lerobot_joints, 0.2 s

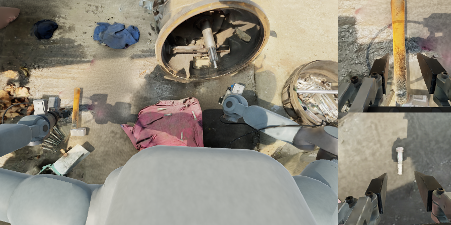R joints -26 47 -55 85 111 -4 51, 431 -244 47, 33 -10 -94, -30 -95 0, 38. L joints -15 -9 114 -88 -101 -5 -5, 333 537 121, 46 3 -89, 7 -100 0, 37. Camera 95 33 1187, 22 1 -97, 5 -100 0
{"right_j1.pos": -26.1, "right_j2.pos": 46.9, "right_j3.pos": -54.8, "right_j4.pos": 84.7, "right_j5.pos": 111.4, "right_j6.pos": -4.3, "right_j7.pos": 50.5, "right_grip.pos": 37, "left_j1.pos": -15.3, "left_j2.pos": -8.9, "left_j3.pos": 113.6, "left_j4.pos": -88.2, "left_j5.pos": -100.7, "left_j6.pos": -4.6, "left_j7.pos": -5.2, "left_grip.pos": 37}

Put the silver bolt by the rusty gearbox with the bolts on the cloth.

{"right_j1.pos": -26.1, "right_j2.pos": 47.0, "right_j3.pos": -54.6, "right_j4.pos": 84.3, "right_j5.pos": 111.6, "right_j6.pos": -4.4, "right_j7.pos": 50.4, "right_grip.pos": 38, "left_j1.pos": -15.3, "left_j2.pos": -8.9, "left_j3.pos": 113.6, "left_j4.pos": -88.2, "left_j5.pos": -100.7, "left_j6.pos": -4.6, "left_j7.pos": -5.2, "left_grip.pos": 37}
